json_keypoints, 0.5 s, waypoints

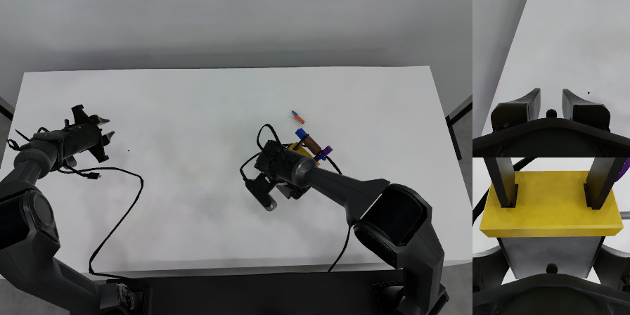R 311 -80 112, 18 -25 -95, -77 -64 2, 90. L 428 390 170, 61 -17 -77, -77 -37 -53, 26. Camera 20 38 954, 38 2 -93, -1 -100 -2
{"right": {"points": [289.1, -49.4, 225.6, 353.3, -44.6, 110.4, 269.1, -114.7, 112.7]}, "left": {"points": [354.6, 410.8, 262.8, 410.7, 381.9, 158.1, 445.7, 398.6, 182.2]}}

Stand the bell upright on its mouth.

{"right": {"points": [280.0, -37.7, 223.0, 354.1, -41.8, 122.5, 318.2, -101.0, 122.4]}, "left": {"points": [354.7, 410.8, 262.9, 411.1, 382.1, 158.5, 445.5, 398.5, 182.2]}}
